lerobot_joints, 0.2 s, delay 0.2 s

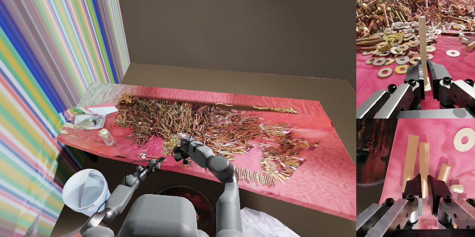R joints 19 86 -97 41 35 -20 -50, 627 -52 14, 13 -1 -99, 97 20 13, 11. L joints 43 -68 2 -55 -27 -18 26, 640 101 35, 77 -60 -21, -61 -79 0, 7. Camera -46 -31 1287, 65 4 -76, 10 -100 3
{"right_j1.pos": 18.8, "right_j2.pos": 85.9, "right_j3.pos": -97.1, "right_j4.pos": 41.2, "right_j5.pos": 35.5, "right_j6.pos": -19.8, "right_j7.pos": -49.7, "right_grip.pos": 11, "left_j1.pos": 43.2, "left_j2.pos": -68.0, "left_j3.pos": 1.8, "left_j4.pos": -54.8, "left_j5.pos": -26.6, "left_j6.pos": -17.5, "left_j7.pos": 25.6, "left_grip.pos": 7}

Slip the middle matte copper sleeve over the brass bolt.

{"right_j1.pos": 21.9, "right_j2.pos": 74.6, "right_j3.pos": -89.8, "right_j4.pos": 56.1, "right_j5.pos": 38.3, "right_j6.pos": -22.0, "right_j7.pos": -40.8, "right_grip.pos": 0, "left_j1.pos": 43.2, "left_j2.pos": -68.0, "left_j3.pos": 1.8, "left_j4.pos": -54.8, "left_j5.pos": -26.6, "left_j6.pos": -17.5, "left_j7.pos": 25.6, "left_grip.pos": 0}
